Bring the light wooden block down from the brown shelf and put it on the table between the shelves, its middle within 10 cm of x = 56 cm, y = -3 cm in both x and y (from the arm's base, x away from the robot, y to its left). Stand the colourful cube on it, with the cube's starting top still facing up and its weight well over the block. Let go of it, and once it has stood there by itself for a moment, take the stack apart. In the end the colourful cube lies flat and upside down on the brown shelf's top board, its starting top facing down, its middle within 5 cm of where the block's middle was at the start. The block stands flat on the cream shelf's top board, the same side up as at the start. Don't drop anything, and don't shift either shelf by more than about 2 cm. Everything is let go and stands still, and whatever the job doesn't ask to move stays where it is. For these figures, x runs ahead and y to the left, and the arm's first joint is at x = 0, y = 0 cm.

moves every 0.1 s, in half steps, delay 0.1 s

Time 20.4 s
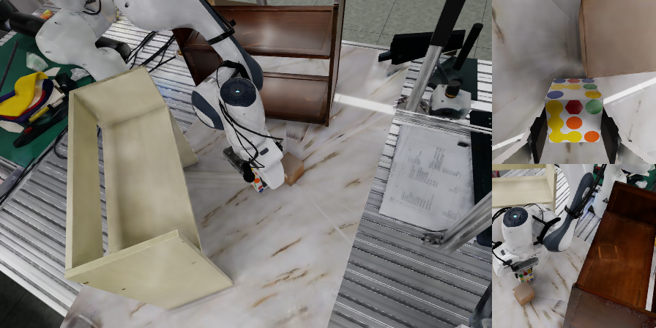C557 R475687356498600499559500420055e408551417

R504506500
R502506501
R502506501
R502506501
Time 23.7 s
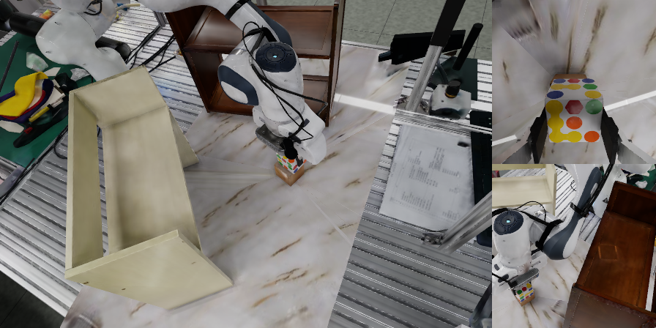C557 R498672360503600501569499428055e411552419

R490482501498502508490
R491484500
R491490500
R491492500
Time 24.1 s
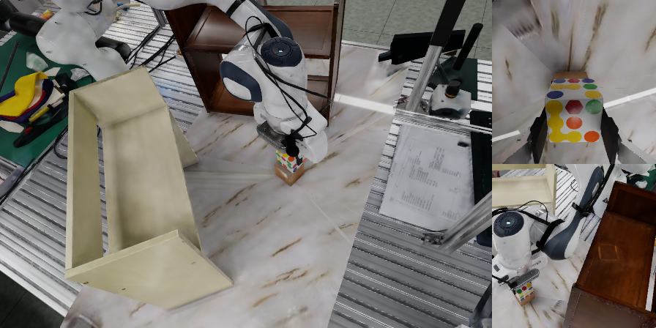C557 R498670360500600500568500427055e411552419

R493494501
R495496502
R496498503
R497500505
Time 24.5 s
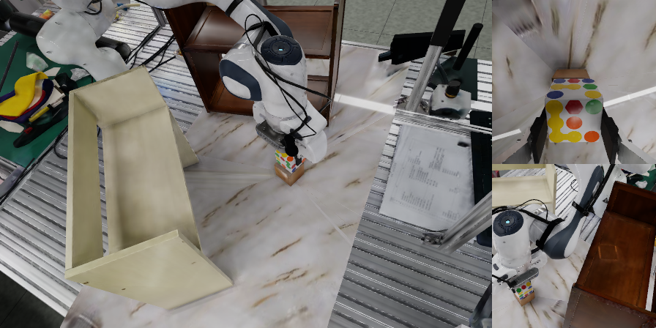C557 R497669360499600500568500427055e411552419

R497502505
R497502505
R496502503
R496500503
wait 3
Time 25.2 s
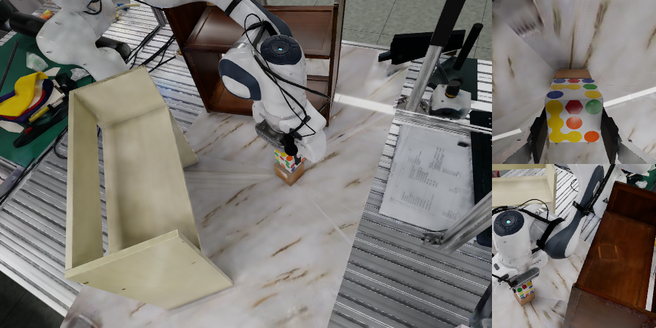C557 R497669360499600500568501427055e411551420

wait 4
R501506498
R500510500
R500516500
R503520499
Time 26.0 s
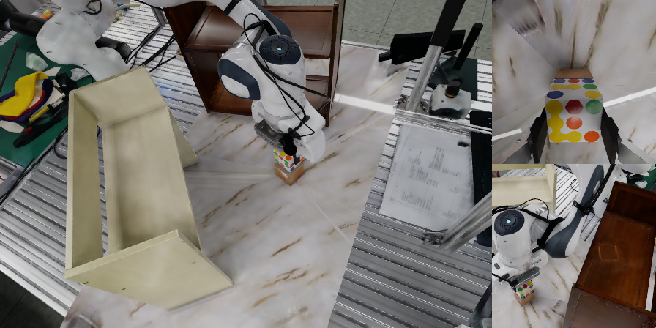C557 R496669360499600500568501427055e410551420

R505524498
R506526497
R509530496
R512532495
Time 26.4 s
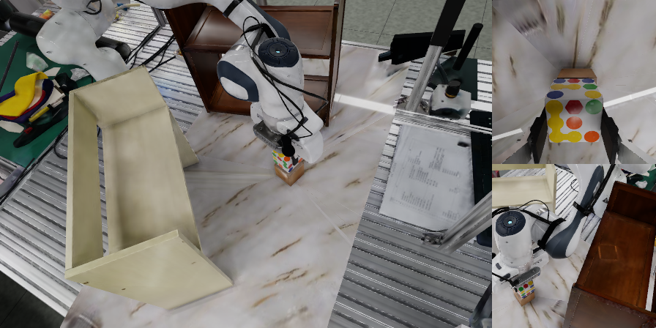C557 R495671361498600500568501427055e410551420

R512534495
R515536494
R515532494
R500500500500500500490
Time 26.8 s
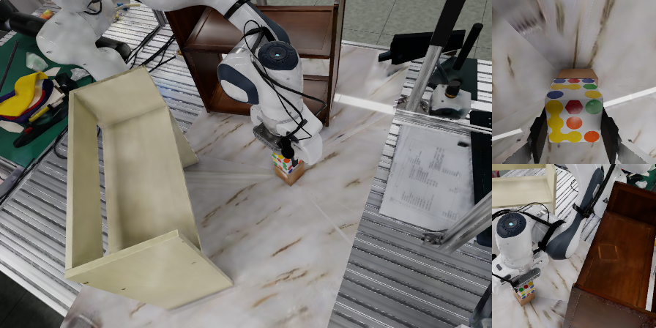C557 R495672361498600500568501427055e411552420

hold
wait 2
R500500500500500500531
R500500500500500500531
R500500500500500500525
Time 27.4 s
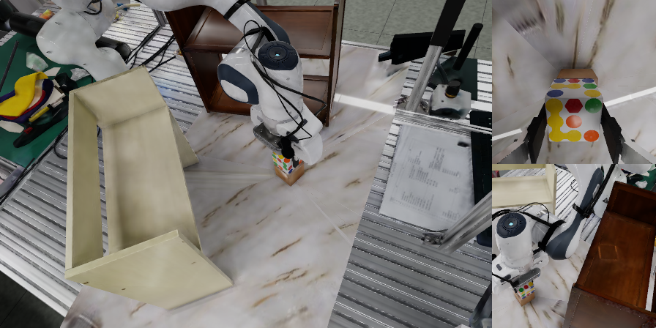C557 R495672361499600500568501427070e411552420

R500502500500500500506
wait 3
R502486501
R502470501
R502448501
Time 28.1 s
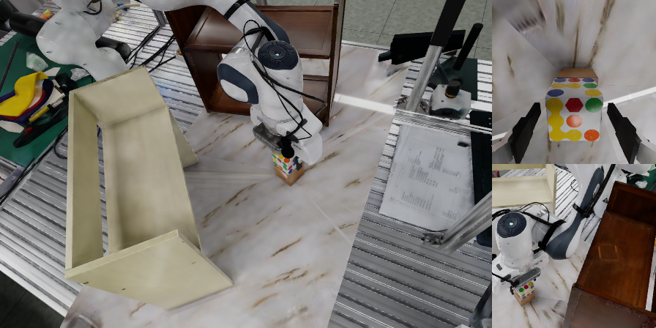C557 R495672361499600500568501427085e410551420

R499430502
R498430503
R498436503503502499500
R499460502
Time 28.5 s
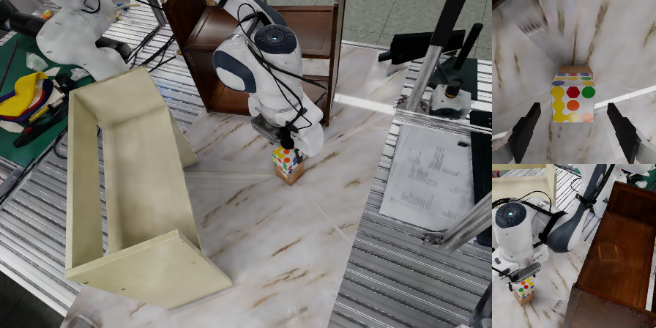C557 R496663361500600499568500427085e408548421

R497480501
R497496501
R497504501
R497504501
